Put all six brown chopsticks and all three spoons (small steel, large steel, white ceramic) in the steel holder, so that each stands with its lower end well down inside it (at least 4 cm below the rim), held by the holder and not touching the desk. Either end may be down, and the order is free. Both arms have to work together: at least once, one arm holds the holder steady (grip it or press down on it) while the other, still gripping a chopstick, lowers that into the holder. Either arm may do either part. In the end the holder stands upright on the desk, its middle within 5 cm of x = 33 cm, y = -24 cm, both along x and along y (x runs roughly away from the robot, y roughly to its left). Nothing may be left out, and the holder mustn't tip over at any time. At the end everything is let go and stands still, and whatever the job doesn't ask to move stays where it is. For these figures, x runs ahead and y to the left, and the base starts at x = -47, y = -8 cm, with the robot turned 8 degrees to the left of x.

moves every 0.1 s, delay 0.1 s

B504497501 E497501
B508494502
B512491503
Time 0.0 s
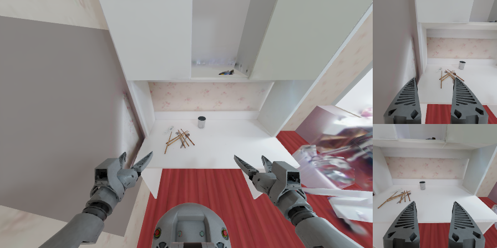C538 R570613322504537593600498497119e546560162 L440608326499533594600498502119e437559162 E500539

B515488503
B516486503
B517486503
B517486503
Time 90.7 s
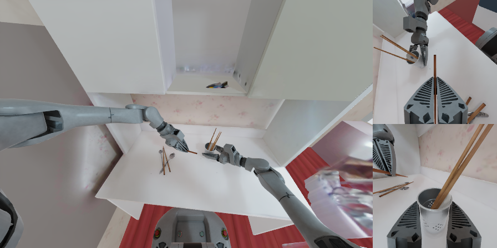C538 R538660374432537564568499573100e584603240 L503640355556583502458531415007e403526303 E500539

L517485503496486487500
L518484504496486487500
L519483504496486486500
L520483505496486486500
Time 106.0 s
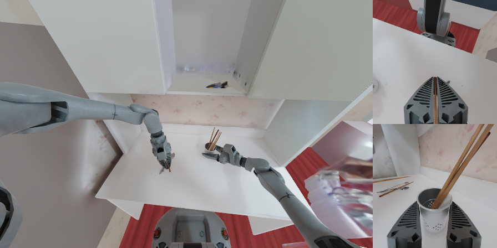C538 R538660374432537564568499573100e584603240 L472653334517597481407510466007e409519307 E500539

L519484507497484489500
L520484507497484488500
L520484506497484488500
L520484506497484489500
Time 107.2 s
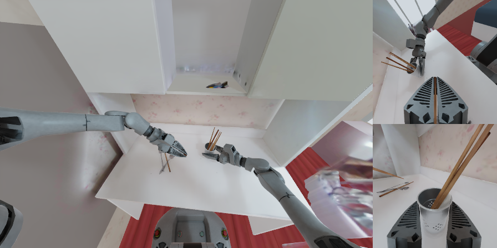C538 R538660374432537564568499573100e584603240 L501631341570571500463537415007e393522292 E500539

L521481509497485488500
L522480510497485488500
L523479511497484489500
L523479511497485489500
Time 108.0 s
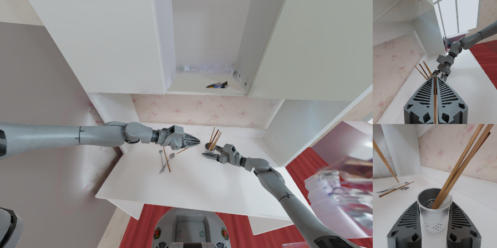C538 R538660374432537564568499573100e584603240 L521612352584545530516533407007e389526287 E500539

L524477512497488491500
L524477512497489491500e505510507
L524477513498490491500e507512509
L523482511497490491500
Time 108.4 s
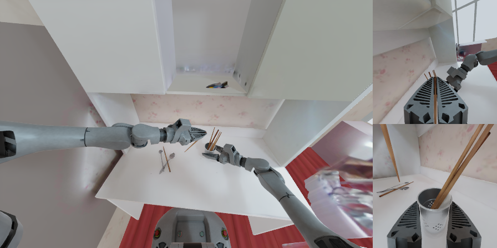C538 R538660374432537564568499573100e584603240 L530601359583535544537526411007e391528290 E500539

L524480511497490491500
L524477512497490491500
L525476513498490491500
L525476513498490491500
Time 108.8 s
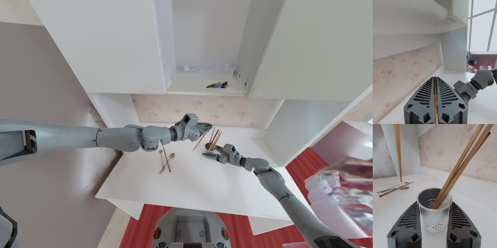C538 R538660374432537564568499573100e584603240 L539593366578527556554517417007e396532296 E500539

L526476513497490491500
L528478514497490490500
L529480515498489490500e530525520
L525498513498491492500e529531515
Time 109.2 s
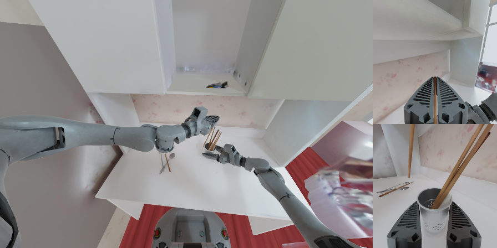C538 R538660374432537564568499573100e584603240 L548583373571519568568507427007e406537303 E500539

L521520508497494494500
L512530505499497497500
L506531502
L502534500
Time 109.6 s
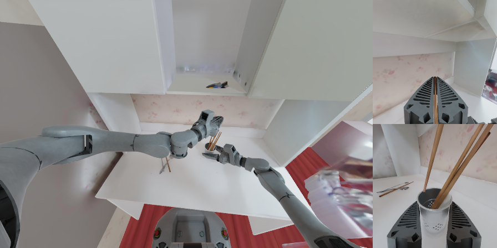C538 R538660374432537564568499573100e584603240 L554590377566516573574500433007e415548307 E500539

L501532499e505526492
L501518499e502518493
L500518498
L500517499
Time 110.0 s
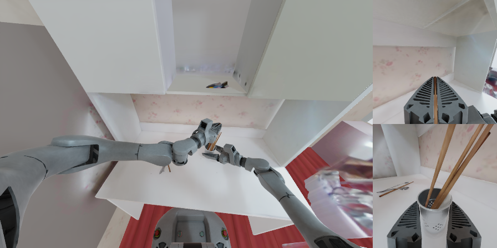C538 R538660374432537564568499573100e584603240 L554601376566517573574500433007e417556305 E500539

L500513499
L500511499
L500511499
L500511498
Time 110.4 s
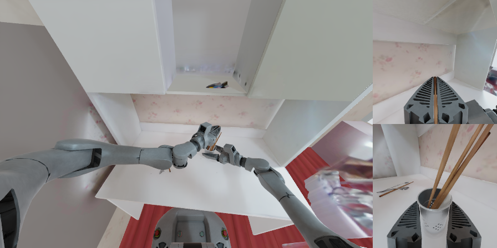C538 R538660374432537564568499573100e584603240 L554607376566517573574500433007e418559304 E500539

L501505499
L501504499
L501504499
L501505499
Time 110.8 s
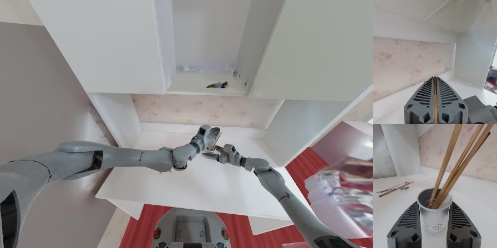C538 R538660374432537564568499573100e584603240 L553610376566517573574500433007e418561304 E500539

L501504499
L501504499
L501504499
L501502499e500507496
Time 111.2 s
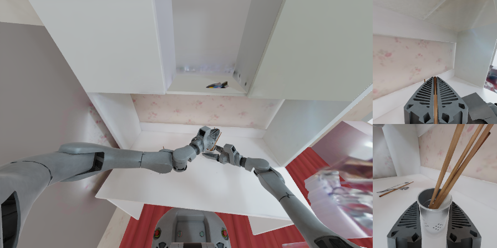C538 R538660374432537564568499573100e584603240 L553612376566517573574500433007e419562303 E500539

L501500499501501499518e499506496
L500501499501500500518
L500500500501500500511
hold
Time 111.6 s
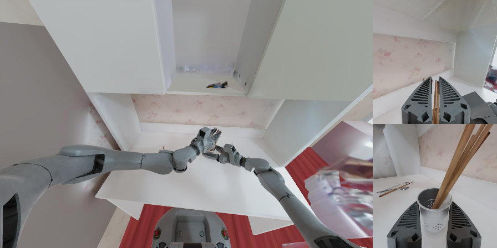C538 R538660374432537564568499573100e584603240 L554613376566516573574500433023e419563302 E500539

hold
hold
hold
hold
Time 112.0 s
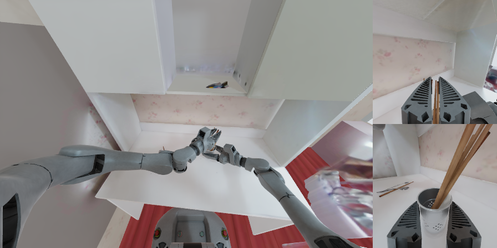C538 R538660374432537564568499573100e584603240 L554613376567516573574500433023e418563302 E500539

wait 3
L495500495
L490500489
L482501482
L476501478
L473502476
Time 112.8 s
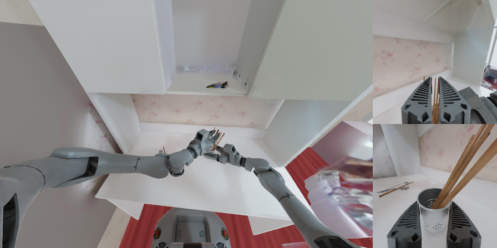C538 R538660374432537564568499573100e584603240 L550612370567515572573500432023e414563299 E500539

L472502476
L471503477499501502500
L471503478500502503500e470492476
L469505482501505506500e468484475
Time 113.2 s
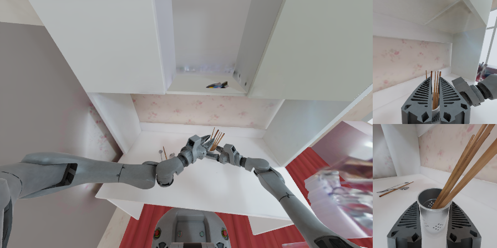C538 R538660374432537564568499573100e584603240 L539612360568516572572501431023e404560293 E500539

L467514483501508510500
L468514492502511513500
L470512501503512514500
L472511505504512514500
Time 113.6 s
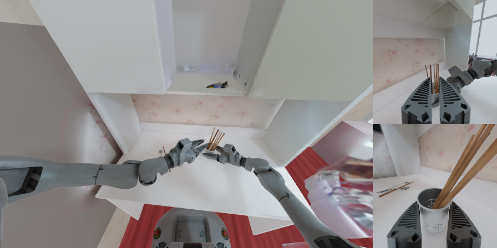C538 R538660374432537564568499573100e584603240 L529617353575524562561511422023e393551285 E500539

L473512505504513514500
L472513505503513514500
L472513506503512514500
L473511507504512514500
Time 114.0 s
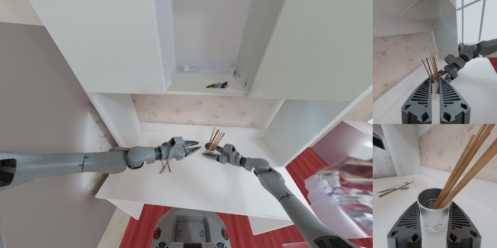C538 R538660374432537564568499573100e584603240 L520622352581536547540525412023e388541282 E500539

L473511507504513514500
L473511507504513514500
L474510507504512514500
L475510506503512514500
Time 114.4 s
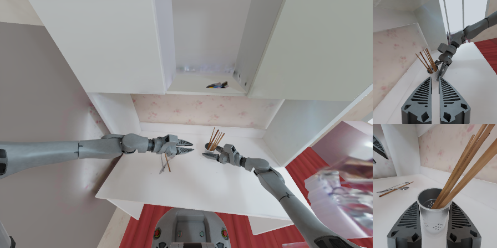C538 R538660374432537564568499573100e584603240 L510628353580550533516535408023e387535282 E500539

L475510506503513514500
L476509506504513514500
L478508506504513513500
L479508505504513513500
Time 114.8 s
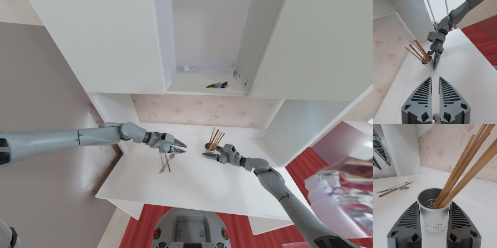C538 R538660374432537564568499573100e584603240 L499634353573565520490539409023e388531284 E500539

L479508504504514513500e506499509
L480508504503514513500e506501510
L480513500502513513500
L480513500502514512500
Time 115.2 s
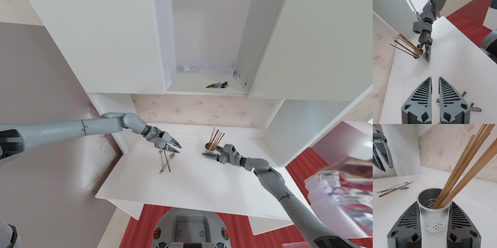C538 R538660374432537564568499573100e584603240 L488639354560579509462538416023e391530289 E500539

L480509502503514512500
L480509502503514513500
L480510502503514513500
L480510503503514513500
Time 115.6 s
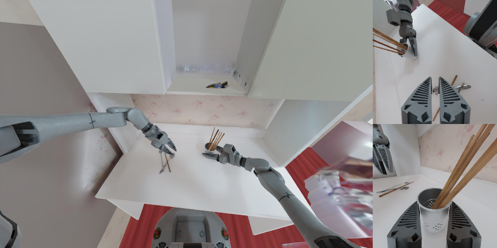C538 R538660374432537564568499573100e584603240 L479643354547588502442533426023e394529293 E500539

L480510502503514513500
L481509502503514513500
L480509502503514513500
L480509502503514512500
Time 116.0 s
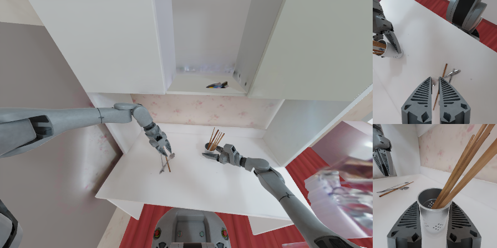C538 R538660374432537564568499573100e584603240 L469648355529596498423523441023e399528299 E500539

L482509502503513511500
L490505501502508507500
L493504501501506506500
L490505501501507506500e509492508
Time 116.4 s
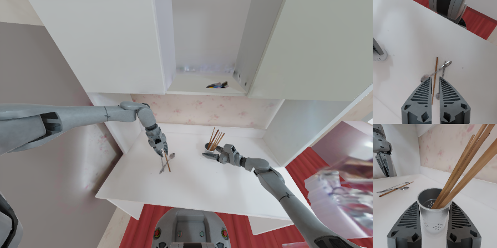C538 R538660374432537564568499573100e584603240 L462651355515599498412513454023e402527302 E500539

L492504501501507506500e509490508
L497498506502504503500
L498499504502503502500
L495502501501503503500
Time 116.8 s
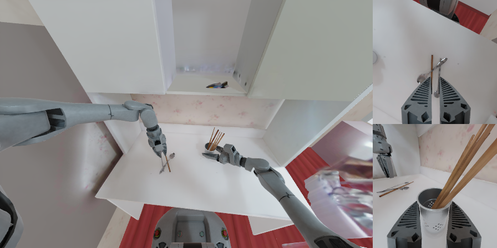C538 R538660374432537564568499573100e584603240 L459653355508600499408507461023e405525304 E500539

L496502500501503503500e506492505
L497502500501503503500e507490506
L499498505502503502500
L498499505501504502500
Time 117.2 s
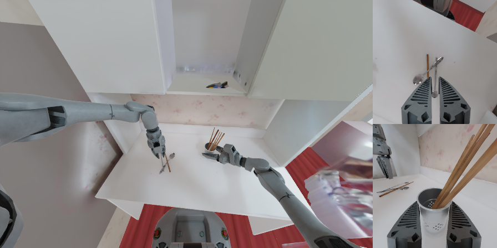C538 R538660374432537564568499573100e584603240 L456655355503600499407503464023e406523306 E500539

L499501501500503502500
hold
Le502494502
Le502494501
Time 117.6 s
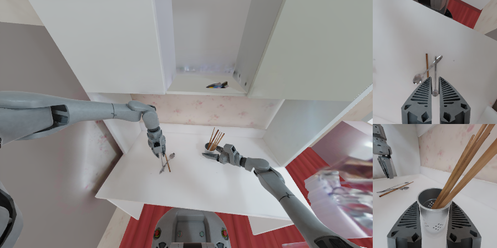C538 R538660374432537564568499573100e584603240 L455655355501600499405501468023e408523307 E500539

L503497503
L502499500
hold
hold
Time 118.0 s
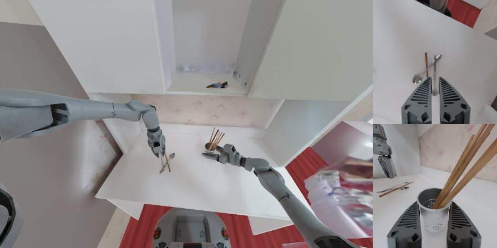C538 R538660374432537564568499573100e584603240 L455654356501600500405501468023e408522307 E500539

hold
hold
hold
L501509499
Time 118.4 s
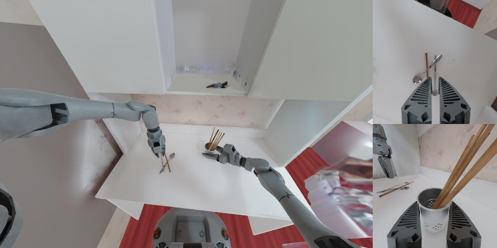C538 R538660374432537564568499573100e584603240 L455654356501600500405501468023e408522307 E500539

L501517498
L499524498
L497525499501501500500
L497517499
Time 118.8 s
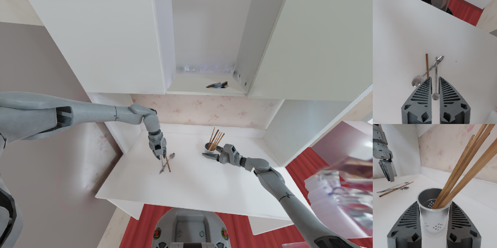C538 R538660374432537564568499573100e584603240 L457661355502600500405502468023e409524308 E500539

L497514499
L497514502
L497514501e508504505
L497509501
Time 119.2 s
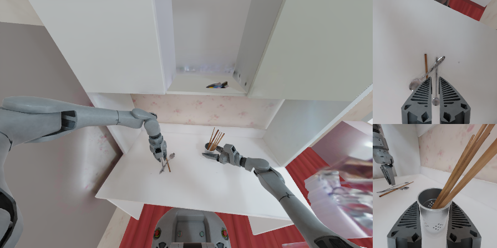C538 R538660374432537564568499573100e584603240 L457667354503600500405503468023e411527309 E500539

L498505504
L499505504
L498507502
L497507502
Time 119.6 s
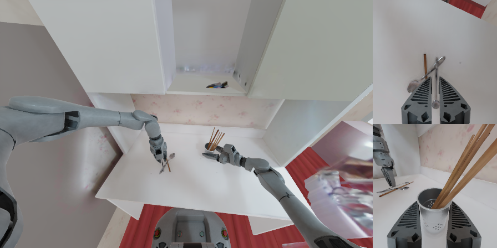C538 R538660374432537564568499573100e584603240 L457669354503600500405503468023e412528310 E500539

L497507502
L497508501
L497506501
L497503501
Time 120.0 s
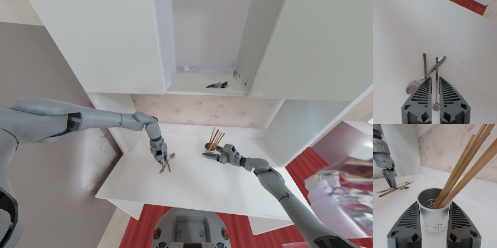C538 R538660374432537564568499573100e584603240 L457671354503600500405503468023e413529310 E500539

L497502502
L497502501
L497501501
L497501502
L498501501
